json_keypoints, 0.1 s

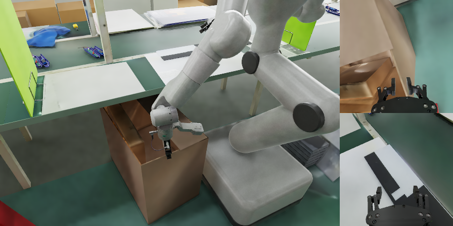R 361 101 142, 45 64 -62, 82 -58 0, 69. L -101 531 -181, 24 -14 -96, -94 19 -27, 25. Camera -718 807 553, 71 -33 -62, -42 -91 0
{"right": {"points": [306.7, 24.3, 216.2, 324.8, 127.4, 142.3, 397.6, 75.6, 141.9]}, "left": {"points": [-130.1, 548.1, -65.9, -122.3, 535.3, -187.0, -79.9, 526.7, -175.1]}}

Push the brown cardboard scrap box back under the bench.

{"right": {"points": [306.3, 24.7, 215.8, 323.7, 128.2, 142.1, 397.5, 75.7, 141.4]}, "left": {"points": [-148.0, 555.6, -72.6, -134.1, 547.3, -192.6, -102.9, 544.5, -184.4]}}
